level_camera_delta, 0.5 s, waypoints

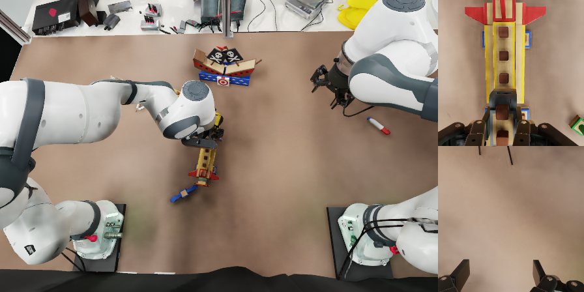R 333 655 384, 0 100 0, 66 0 -75, 81. L -80 830 311, 0 100 -1, -99 0 17, 32. Camera 946, -4 95 32, 100 4 0

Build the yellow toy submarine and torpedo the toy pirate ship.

R500500500500500500501 L502507503500500500468
